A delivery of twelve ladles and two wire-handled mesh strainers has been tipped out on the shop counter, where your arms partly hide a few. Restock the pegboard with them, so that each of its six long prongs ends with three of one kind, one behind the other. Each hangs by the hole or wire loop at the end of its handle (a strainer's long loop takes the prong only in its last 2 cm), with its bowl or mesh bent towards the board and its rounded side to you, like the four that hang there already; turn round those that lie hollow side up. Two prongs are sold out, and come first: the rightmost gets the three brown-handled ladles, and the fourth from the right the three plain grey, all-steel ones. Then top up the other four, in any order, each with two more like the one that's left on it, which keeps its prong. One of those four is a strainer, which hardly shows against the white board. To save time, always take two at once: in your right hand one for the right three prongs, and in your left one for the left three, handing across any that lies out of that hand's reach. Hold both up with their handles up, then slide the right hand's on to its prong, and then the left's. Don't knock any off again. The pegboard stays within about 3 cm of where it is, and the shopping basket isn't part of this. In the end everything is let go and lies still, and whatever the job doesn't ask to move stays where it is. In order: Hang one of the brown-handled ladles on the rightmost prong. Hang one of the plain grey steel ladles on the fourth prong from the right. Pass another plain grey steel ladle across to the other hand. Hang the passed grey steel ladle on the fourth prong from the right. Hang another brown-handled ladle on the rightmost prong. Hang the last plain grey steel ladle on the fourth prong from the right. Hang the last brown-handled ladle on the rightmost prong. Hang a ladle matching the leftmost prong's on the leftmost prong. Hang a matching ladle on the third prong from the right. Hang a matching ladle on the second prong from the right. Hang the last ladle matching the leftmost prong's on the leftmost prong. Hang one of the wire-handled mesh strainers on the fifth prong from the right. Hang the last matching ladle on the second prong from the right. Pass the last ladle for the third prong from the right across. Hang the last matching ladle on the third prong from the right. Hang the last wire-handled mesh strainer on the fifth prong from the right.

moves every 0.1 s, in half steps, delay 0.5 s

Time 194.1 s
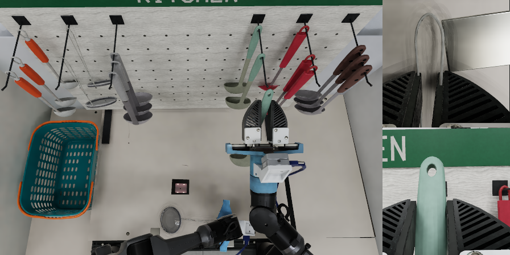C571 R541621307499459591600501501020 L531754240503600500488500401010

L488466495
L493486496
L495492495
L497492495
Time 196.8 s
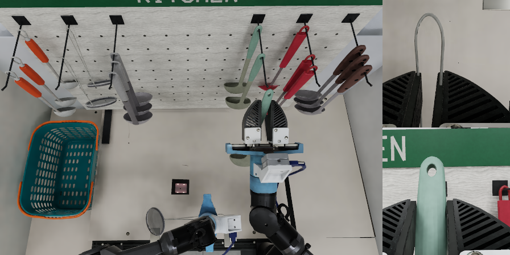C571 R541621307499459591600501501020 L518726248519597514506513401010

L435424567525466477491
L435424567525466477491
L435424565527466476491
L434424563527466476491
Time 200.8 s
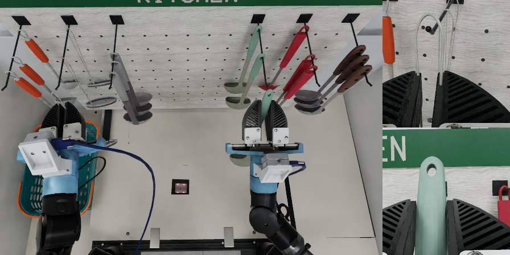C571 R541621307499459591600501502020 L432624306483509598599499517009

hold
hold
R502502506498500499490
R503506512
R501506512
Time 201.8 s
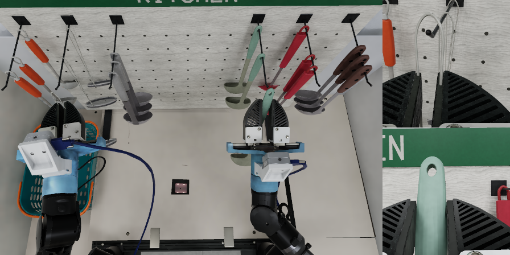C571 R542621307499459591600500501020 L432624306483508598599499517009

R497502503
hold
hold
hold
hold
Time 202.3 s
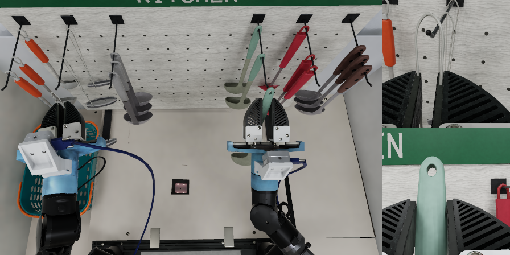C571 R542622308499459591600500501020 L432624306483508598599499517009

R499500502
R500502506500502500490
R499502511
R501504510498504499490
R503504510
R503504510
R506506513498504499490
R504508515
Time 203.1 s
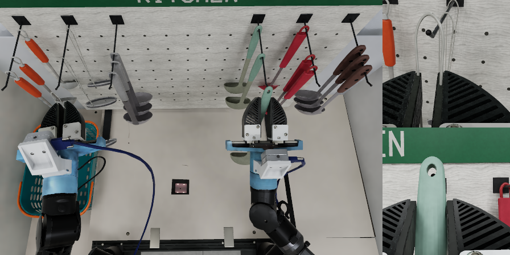C571 R541622309499460592600500501020 L432624306483508598599499517009

R502508516498504499490
R500508515
R500506515498504499490
R502504516
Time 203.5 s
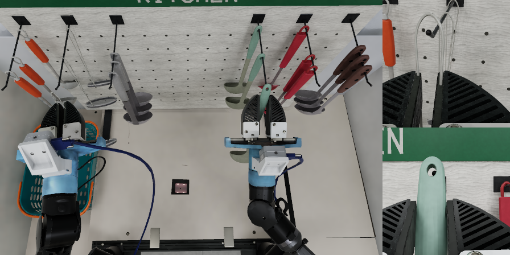C571 R541622311500460592600499500020 L432624306483508598599499517009

R503502512
R504502514498504501490
R502500514
R501500512
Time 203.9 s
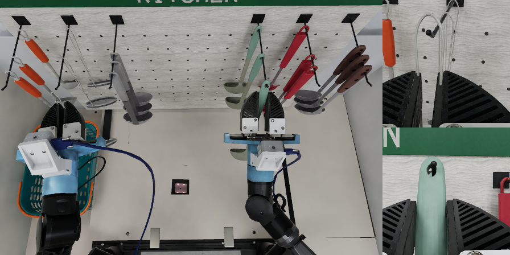C571 R541624313501461592600498498020 L432624306483508598599499517009

R502502508
R503504503
R502504501
R502504501
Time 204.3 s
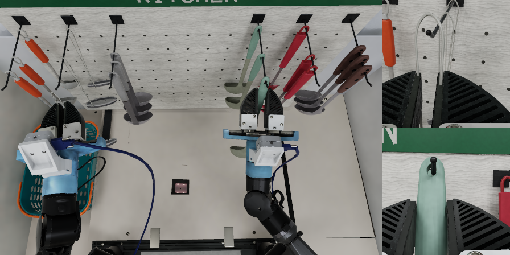C571 R541624316502462592600497497020 L432624306483508598599499517009

hold
hold
R501500512515498502490 L499500502
R500500523530494502490 L496500507
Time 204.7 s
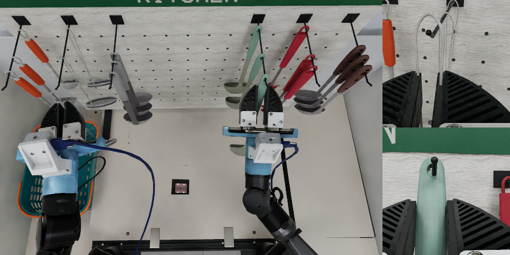C571 R541624317502462592600497496020 L432624306483508598599499517009

R498500530540490504490 L496502509498498501491
R493500529546490502490 L499504513
R495494514533492501490 L501506512
R498492501521494501490 L499504513
R500494494508498500519 L501504512498498499491
R502494491506500500519 L502502514
R502498470504502501515 L500504515
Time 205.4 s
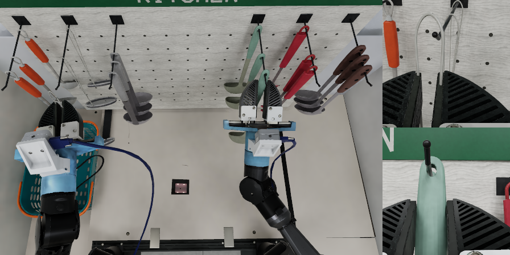C571 R541625322501450586600499499020 L431624307482508598598500518009

R503502451 L497506513498496501491
R503500456 L499504511
R506498455 L499502511
R507498457 L498502509
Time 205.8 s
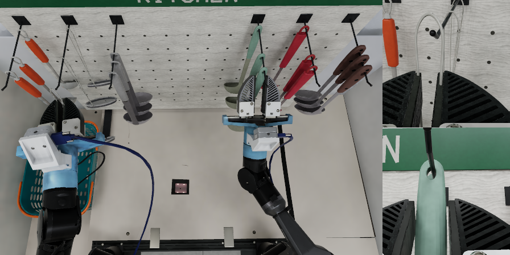C571 R541625324498442581600500502029 L431624309482509598598500518009

R506502459 L498502509498498499491
R505500464 L500500508
R506500476 L500500506
R507498486 L498502509
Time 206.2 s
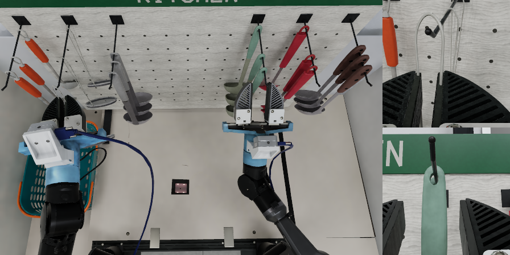C571 R541625319498441580600499502037 L430626311480509598598502519009

R506500490 L497504513
R504500493 L497504513
R504500493 L500502516
R504498493 L503500518499498498491
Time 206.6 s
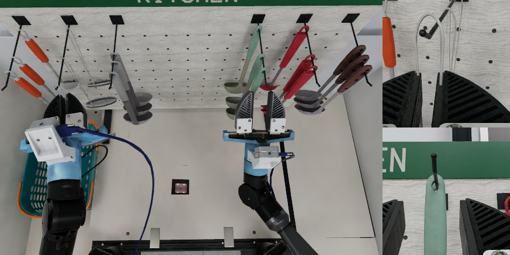C571 R541625314498440580600499502037 L431626312480510598598502520009

R504498493 L505498517
R503500495 L503498512
L499498504
hold
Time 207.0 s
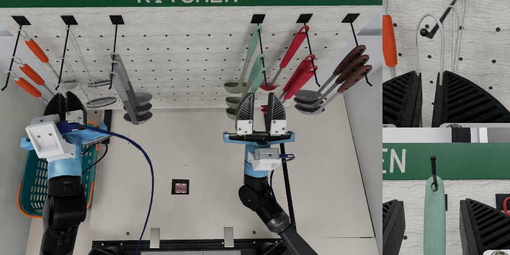C571 R541625313499440580600499501037 L430627314479511597598502521009

hold
hold
hold
hold
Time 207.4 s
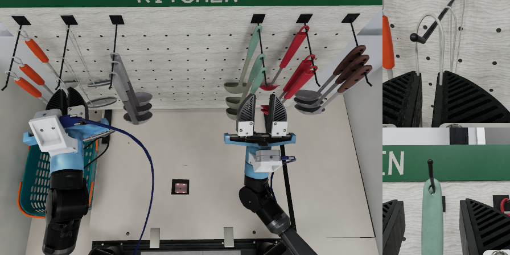C571 R542625312499440580600500501037 L430627316479511597598503521009

hold
hold
hold
hold
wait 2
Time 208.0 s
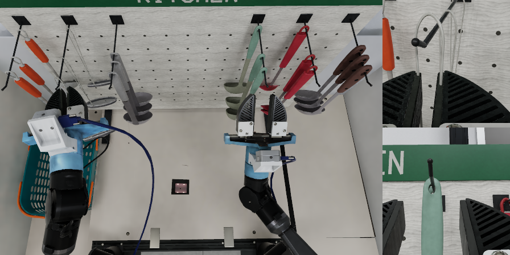C571 R542625312499440580600500501037 L430626316479510597598502521009

hold
R520504490496498499523 L501502512513504503491
R540510479491498498523 L500502525528506505491
R552516471489496497512 L503504532539510508491
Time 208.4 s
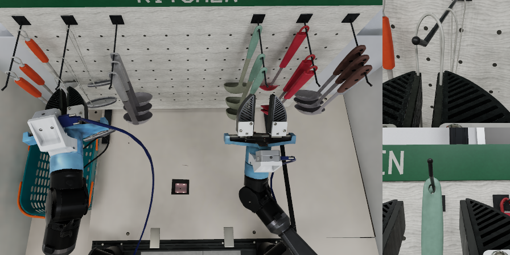C571 R542625312499440580600500501037 L430627316478511597598502522009

R554520469487494497500 L503502532542512509491
R548524471484494496500 L507496517531510506491
R546526469484494496500 L509492502517508502491
R543530466484496496500 L504492493506504500524
R542532464485496498500 L502496491502504499524
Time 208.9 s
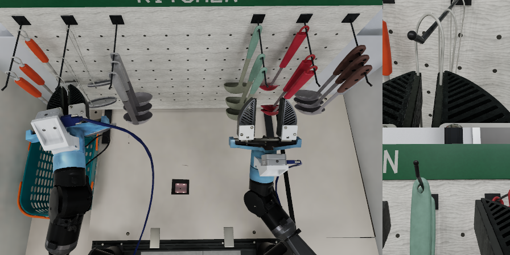C571 R546625309499442581600500501059 L430628319479503598598501521009

R540532462485498498500 L500502471501502502518
R539534460483498498500 L501506450
R537534459483500498500 L500508438
R536536457483502498500 L499508434
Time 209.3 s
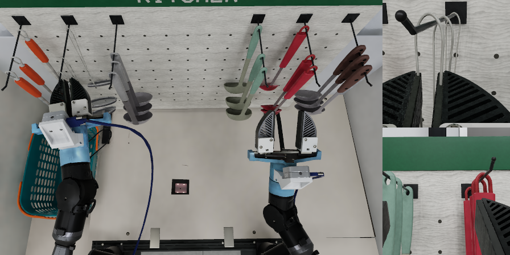C571 R556628303498447585600499502059 L430628323483487598598501518012

R522526473487500499500 L498510438496504501528
R508516490492500500500 L498512445494508500528
R499510502 L501512450494512500515
R499508504 L505512455496514499500
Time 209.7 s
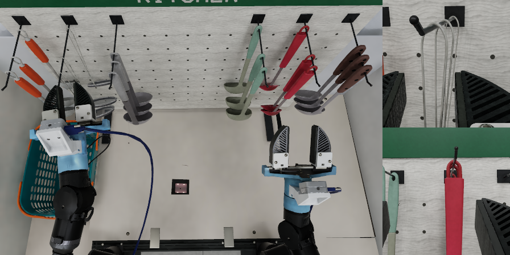C571 R564632295498453588600500502059 L430627318484486598599501516032

R499508504 L507510471496512501500
R497506503 L508510475498510501500
R497506503 L508510477500510500500
R499504502 L506512476500508500500
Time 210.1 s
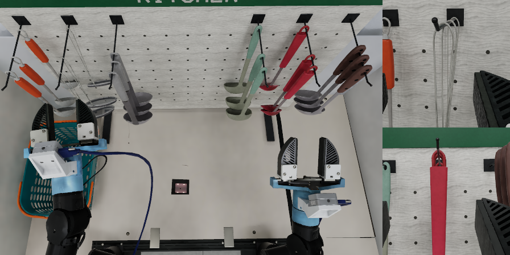C571 R568635290499457591600500501059 L430627308487486598599501513058

L505508482500506500500
L507506486500506500500
L507508486
L508510483502506501500
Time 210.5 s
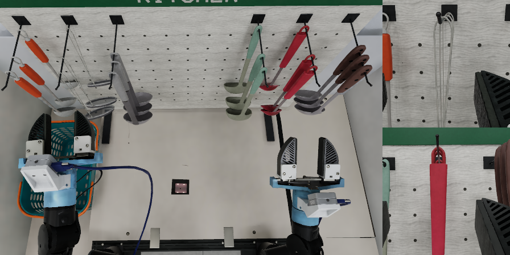C571 R568636290499458591600500501059 L430628302492487599600500508059

L505510482502506501500
L506506484502506499500
L506504490
L505504495
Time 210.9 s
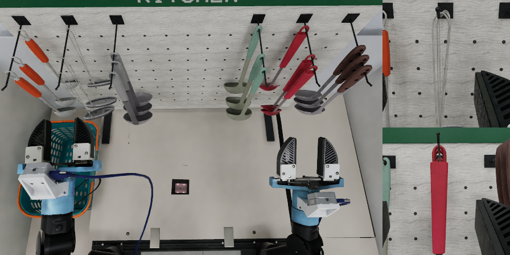C571 R568636290499459591600500501059 L430629299495488599600500505059

L504504499
hold
hold
hold
